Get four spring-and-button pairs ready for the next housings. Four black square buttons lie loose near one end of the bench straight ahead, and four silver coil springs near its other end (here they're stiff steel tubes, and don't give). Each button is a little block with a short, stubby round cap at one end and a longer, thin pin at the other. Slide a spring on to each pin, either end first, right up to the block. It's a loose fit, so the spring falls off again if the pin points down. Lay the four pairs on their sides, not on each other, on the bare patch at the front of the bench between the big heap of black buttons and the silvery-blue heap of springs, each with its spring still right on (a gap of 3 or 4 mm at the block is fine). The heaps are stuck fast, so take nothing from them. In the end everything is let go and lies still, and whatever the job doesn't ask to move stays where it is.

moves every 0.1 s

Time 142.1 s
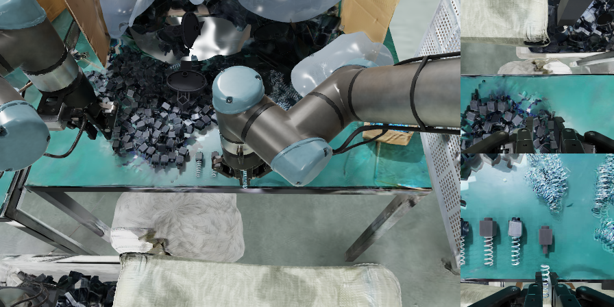C560 R497675329501600500600499496011 L422646345500600500400500504028

R501506500
R501505500
R501505501
R501504502
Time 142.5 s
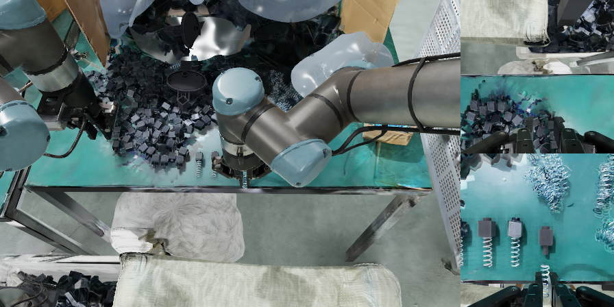C560 R497676329501600499600499496011 L422646345500600500400500504028

R501504502
R501503503
R501502503
R500502503
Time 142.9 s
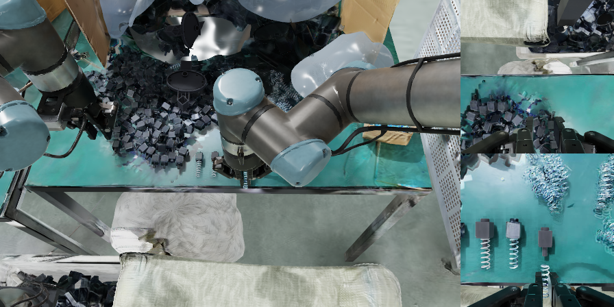C560 R497677329501600499600499496011 L422646345500600500400500504028

R500501504
R500500504
R500500505
R500500504
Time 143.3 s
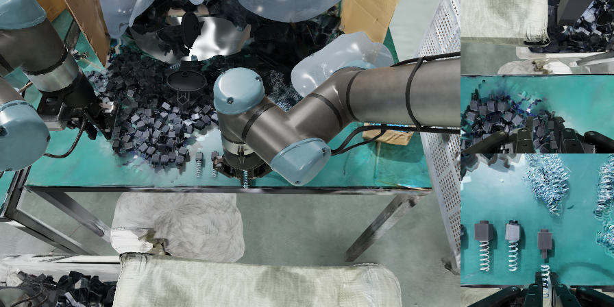C560 R497677330501600499600499496011 L422646345500600500400500504028

R500500503
R499500502
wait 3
R500500503
R500501505
R500501507
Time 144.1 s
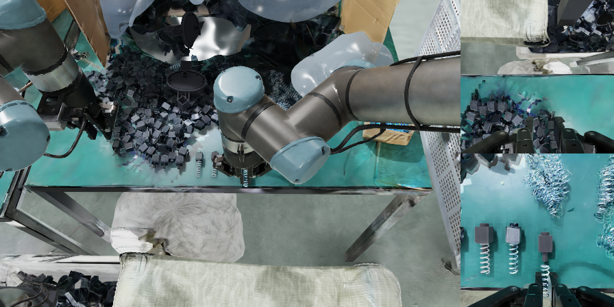C560 R497677331501600499600499496011 L422646345500600500400500504028

R500501508
R500500508
R500500508
R501500507
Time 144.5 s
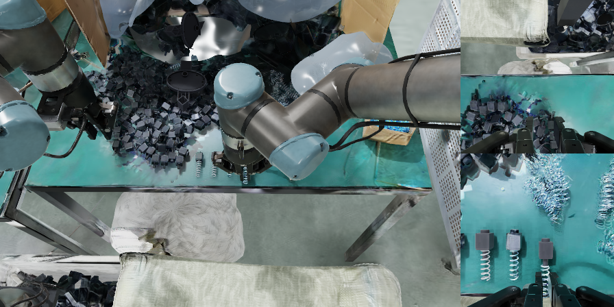C560 R497677333501600499600499496011 L422646345500600500400500504028

R501500507
R501500505
R501500505
R501499504
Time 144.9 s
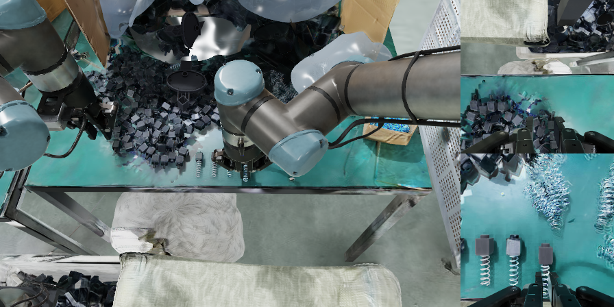C560 R497677334501600499600499496011 L422646345500600500400500504028

R501499504
R501499503
R501499503
R500499503
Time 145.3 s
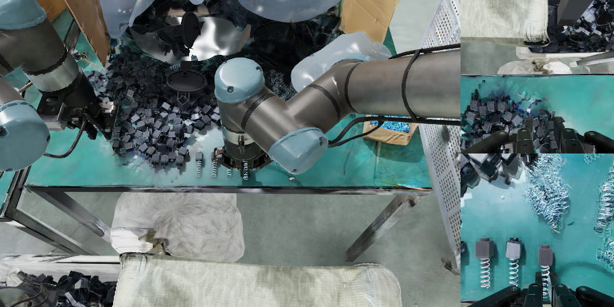C560 R497677335501600499600499496011 L422646345500600500400500504028

R500500504
R500500504
R501500504
R501500503
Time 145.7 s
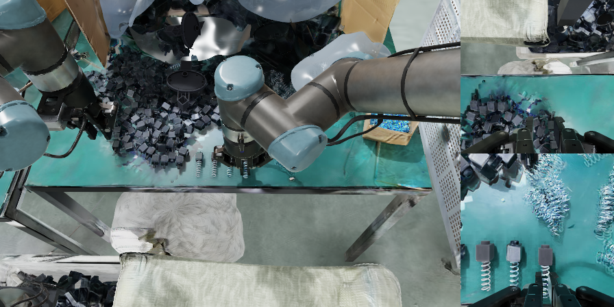C560 R497677336501600499600499496011 L422646345500600500400500504028

R501500503
R501500503
R501500504
R501500504
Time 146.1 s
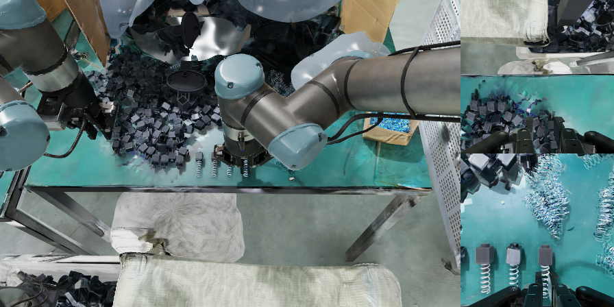C560 R497677337501600499600499496011 L422646345500600500400500504028

R500500504
R500500502
hold
hold
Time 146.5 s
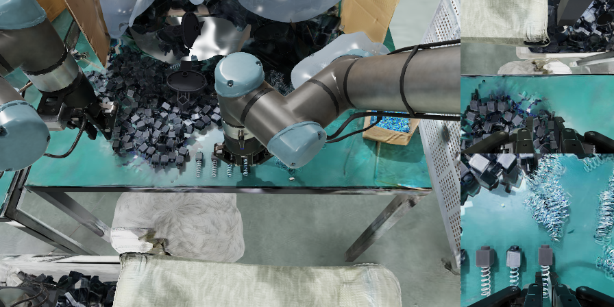C560 R497677338501600499600499496011 L422646345500600500400500504028

hold
hold
R501500500500500500514
R501500500500500500513
R501500500500500500513
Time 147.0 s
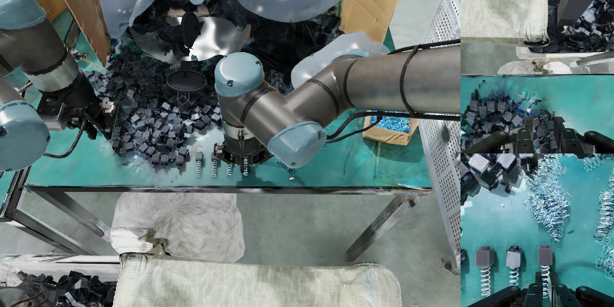C560 R497677338501600499600499496015 L422646345500600500400500504028

R500500500500500500513
hold
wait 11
R500494500
R500488500
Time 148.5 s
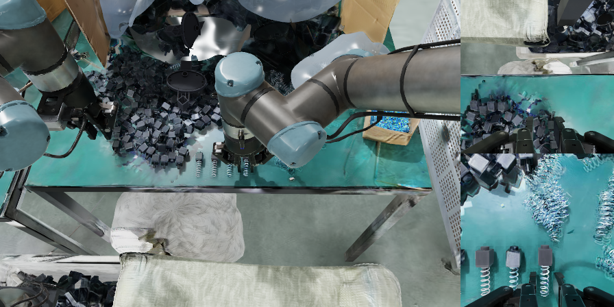C560 R497677338501600499600499496024 L422646345500600500400500504028

R500482500
R500479501
R500477501
R500476501
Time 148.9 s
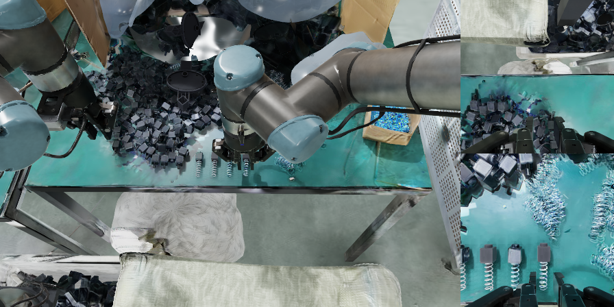C560 R497673338501600499600499496024 L422646345500600500400500504028

R500474501
R500473501
R499473501
R499473501
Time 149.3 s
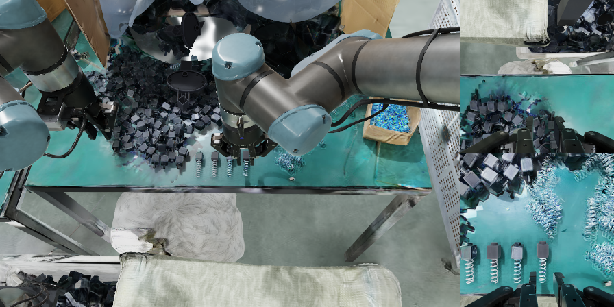C560 R497668338501600499600499496024 L422646345500600500400500504028

R499473501
R500477501
R500477501
R500477501
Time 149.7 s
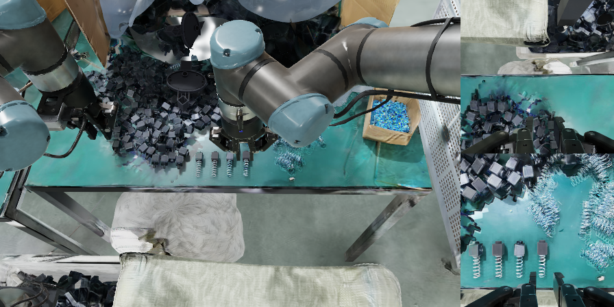C560 R497662338501600499600499496024 L422646345500600500400500504028

R500480501
R500484501
R500489501
R500493501
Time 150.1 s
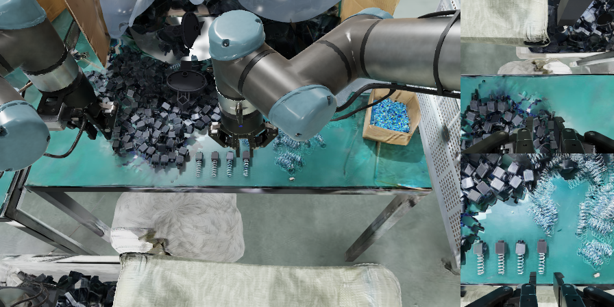C560 R497658338501600499600499496024 L422646345500600500400500504028

R500496501
R500497501
R500498501
hold
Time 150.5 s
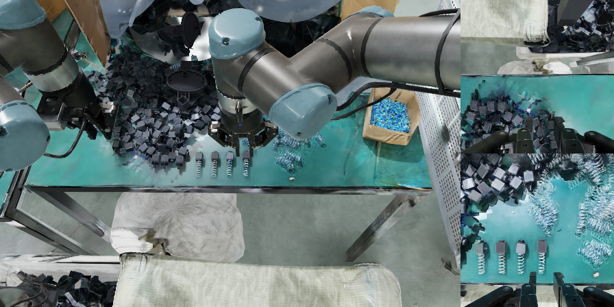C560 R497658338501600499600499496024 L422646345500600500400500504028

hold
hold
hold
hold
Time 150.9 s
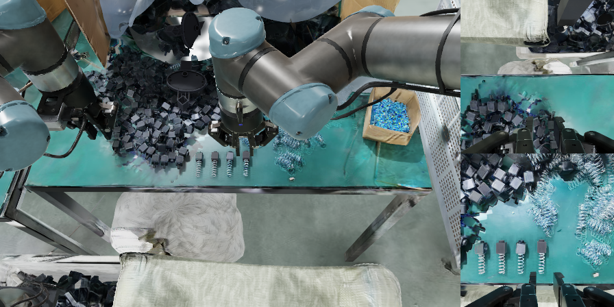C560 R497657338501600499600499496024 L422646345500600500400500504028

hold
hold
hold
hold
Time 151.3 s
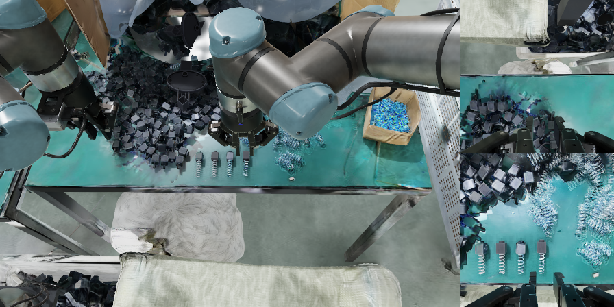C560 R497657338501600499600499496024 L422646345500600500400500504028

hold
hold
hold
hold
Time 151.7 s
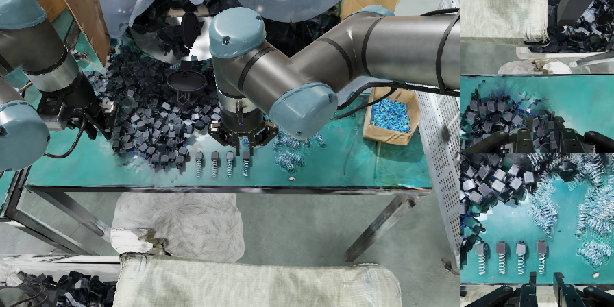C560 R497657338501600499600499496024 L422646345500600500400500504028

done
